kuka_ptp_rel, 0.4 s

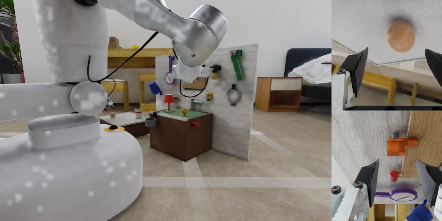R joints -26 40 -31 104 144 13 -10, 591 -48 468, 82 57 0, 0 0 -100, 41. L joints 52 1 39 -95 47 23 7, 343 616 185, 62 29 -73, -65 71 -27, 66. Camera -212 -768 448, 62 76 -18, 77 -63 0

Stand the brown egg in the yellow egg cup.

R: GRIP(42.0)
L: PTP_REL {A1 -0.09, A2 0.00, A3 -0.07, A4 -0.12, A5 -0.13, A6 0.08, A7 0.11}
L: GRIP(65.4)
